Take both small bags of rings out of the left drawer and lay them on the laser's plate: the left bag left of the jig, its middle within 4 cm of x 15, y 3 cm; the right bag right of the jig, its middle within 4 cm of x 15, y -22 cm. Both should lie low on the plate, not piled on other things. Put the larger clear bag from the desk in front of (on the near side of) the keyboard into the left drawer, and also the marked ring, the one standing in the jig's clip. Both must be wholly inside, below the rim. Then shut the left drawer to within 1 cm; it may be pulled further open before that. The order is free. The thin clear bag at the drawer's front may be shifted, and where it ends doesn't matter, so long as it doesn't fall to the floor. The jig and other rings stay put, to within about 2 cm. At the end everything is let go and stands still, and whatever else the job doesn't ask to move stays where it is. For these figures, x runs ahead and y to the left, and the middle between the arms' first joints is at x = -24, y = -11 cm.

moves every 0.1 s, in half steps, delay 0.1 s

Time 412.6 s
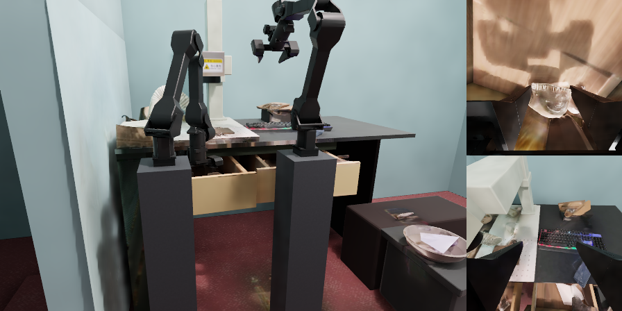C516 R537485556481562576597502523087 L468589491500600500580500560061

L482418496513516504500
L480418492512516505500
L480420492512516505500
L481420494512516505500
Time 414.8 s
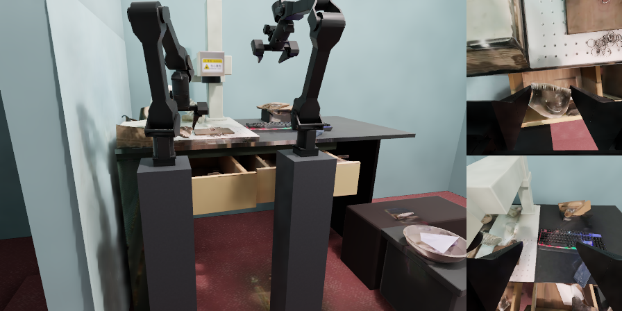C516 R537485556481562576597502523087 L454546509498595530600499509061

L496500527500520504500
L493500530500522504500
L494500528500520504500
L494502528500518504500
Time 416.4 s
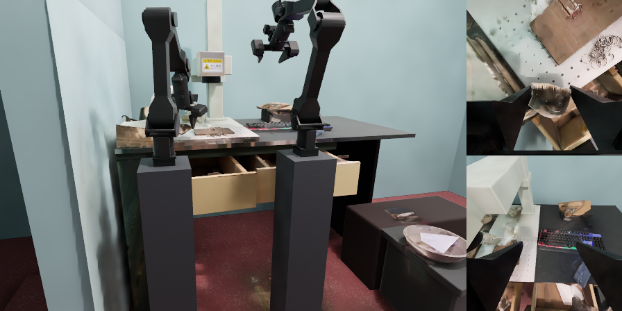C516 R537485556481562576597502523087 L454548531504596529588510454061

L504502529500520504500
L504500529500522504500
L504502529500520504500
L500510527499512503500
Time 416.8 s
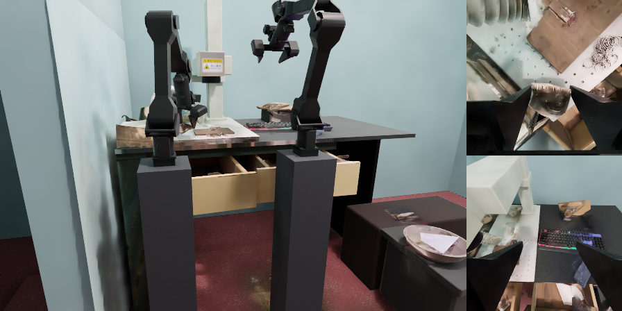C516 R537485556481562576597502523087 L454548536505596529582512443061

L497518521
L497520517
L498518514
L498518510
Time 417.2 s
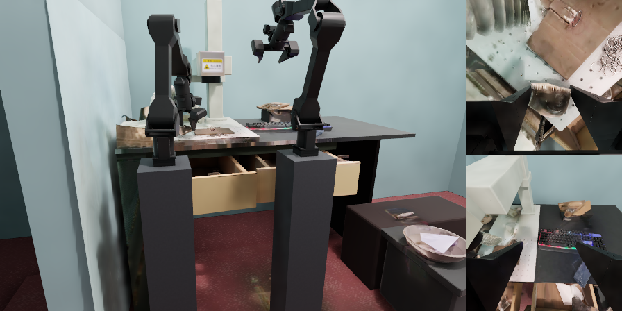C516 R537485556481562576597502523087 L454552540506596528580512442061

L499512503500500500520
L498504501500500500520
L499502498500500500513
hold
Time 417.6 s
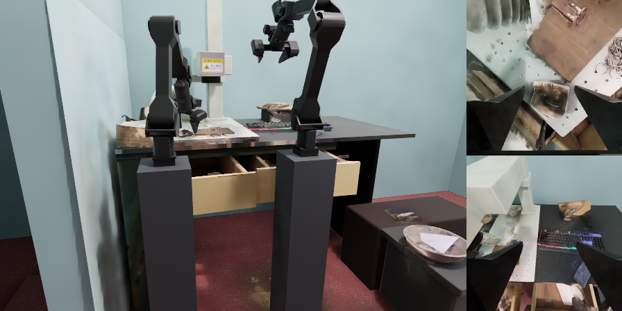C516 R537485556481562576597502523087 L454553540506596528580513442081

hold
hold
hold
L500484491
L501468484
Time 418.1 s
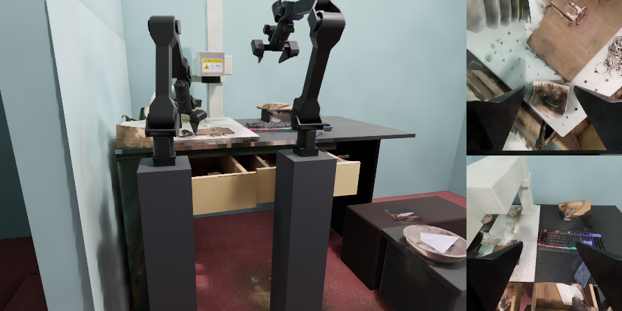C516 R537485556481562576597502523087 L454551539506596528580513442081

L496466475503486496500
L492474471504474494500
L487478466504468494500
L486476469504468494500
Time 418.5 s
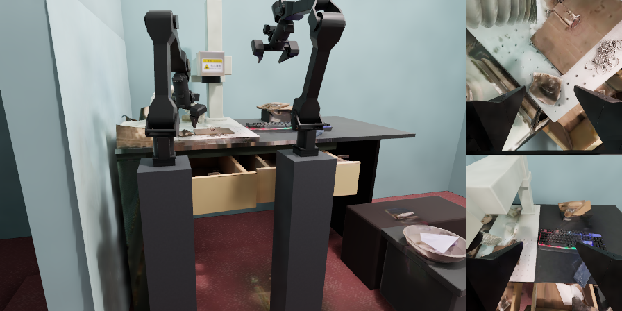C516 R537485556481562576597502523087 L453546534505595531588511454081

L487478466504468494500
L487478466504468494500
L491468464506474495500
L490460462509480495500
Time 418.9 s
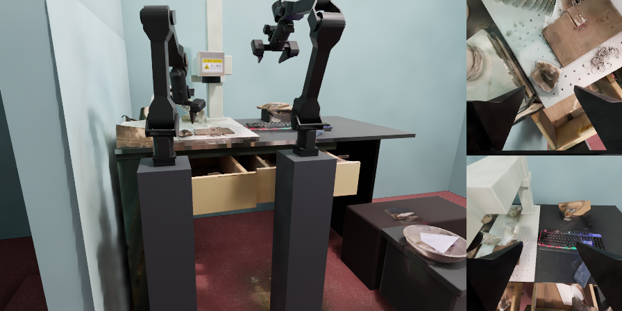C516 R537485556481562576597502523087 L451541528501594535596508473081

L492456462510484497500
L492456462511484499500
L479432459514478497504
L465412457518472495500
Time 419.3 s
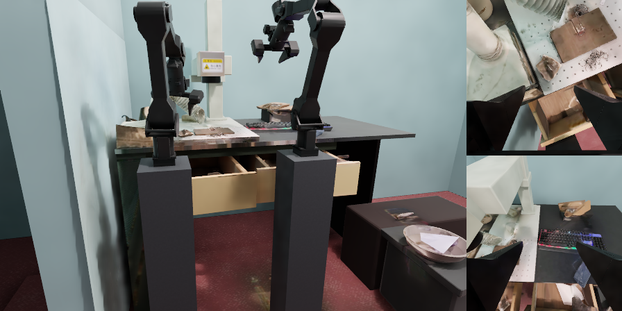C516 R537485556481562576597502523087 L447528519497590544599508488083

L458398456522470495500
L458400456521470496500
L456400457521468496500
L458400456521468496500
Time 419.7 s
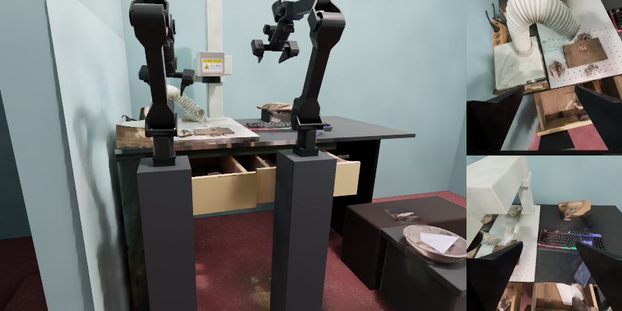C516 R537485556481562576597502523087 L440510512490584553599506508085

L458400456521470496500
L458400456521470496500
L458398456521470496500
L458398456521470496500
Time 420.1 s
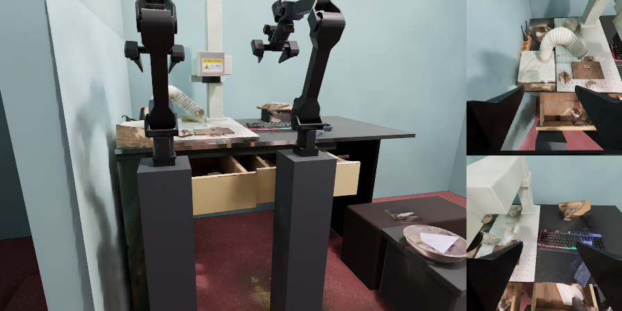C516 R537485556481562576597502523087 L431490503479576561595502530085

L475440472513482498500
L491480491504494500500
hold
hold
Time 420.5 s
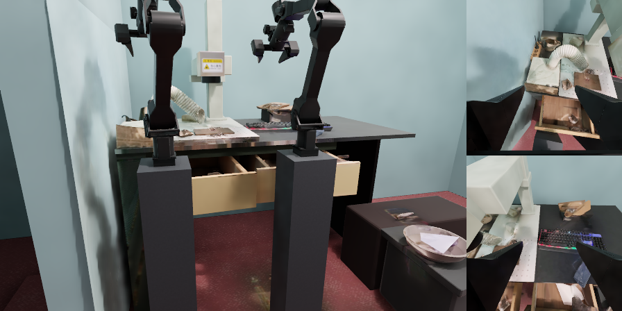C516 R537485556481562576597502523087 L428482500475573564593499538085

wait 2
R497502504
R494506510501498502500
R487516518501496502500
R475526526503492501500
R467536532503490501500
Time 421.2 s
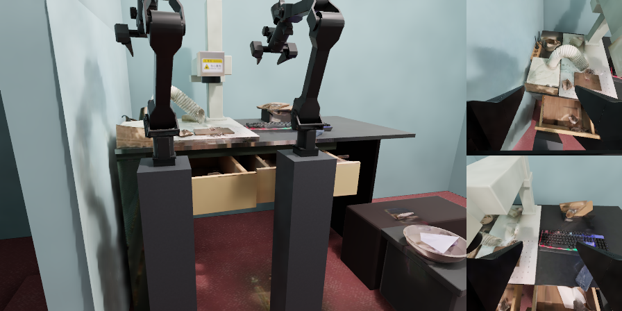C516 R534489560478561576596503526087 L428482500475573564593499538085

R464544539504488503500
R455548540504486504500
R450556539506484504500
R447564536506484504500
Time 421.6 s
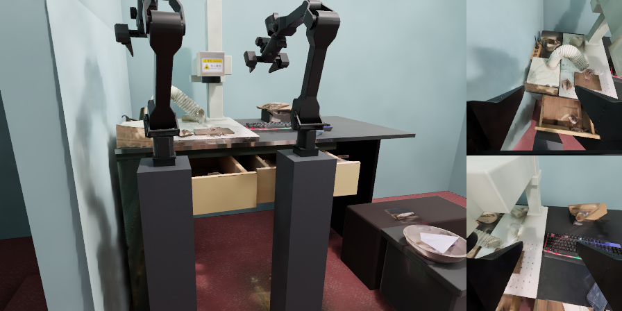C516 R526498567470558576594504534087 L428482500475573564593499537085

R444572531506482504500
R441576525506482504500
R437576518507480505500
R440580510507480505500
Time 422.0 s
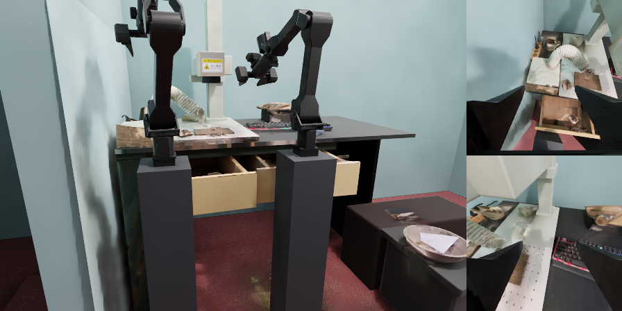C516 R514513572459554574588504546087 L428482500475573564593499537085

R442582500507480505500
R444580490509478504500
R447576480507478505500
R452572472507480505500
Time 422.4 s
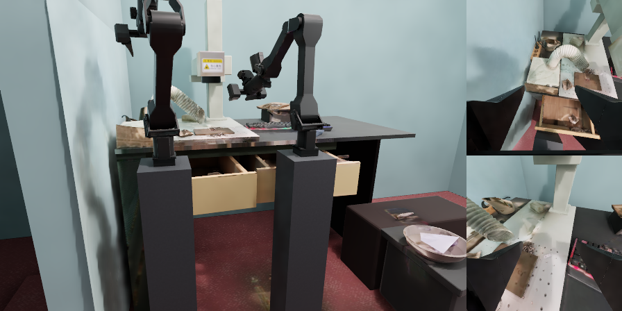C516 R502528570446548569580505559087 L428482500475573564593499537085

R458568465507480505500
R461564459507480505500
R467556456506482504500
R474548453506484504500
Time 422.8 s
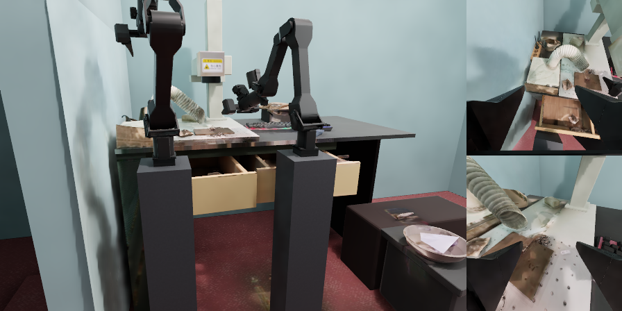C516 R494541562436542564572504570087 L428482500475573564593499537085

R478542453506484504500
R482536455506484504500
R486528460505486502500
R488522463504490503500
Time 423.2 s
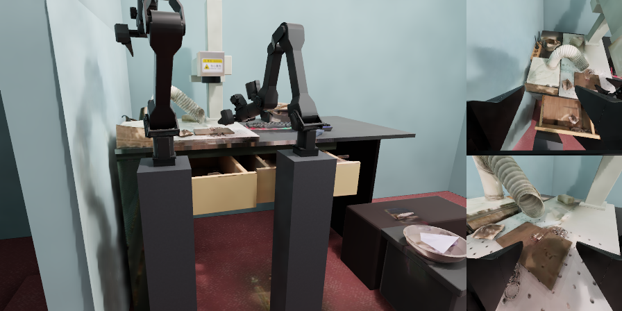C516 R491548553428538558564503577087 L428482500475573564593499537085

R492516471504492503500
R495512478504494503500
R497506486
R499504494
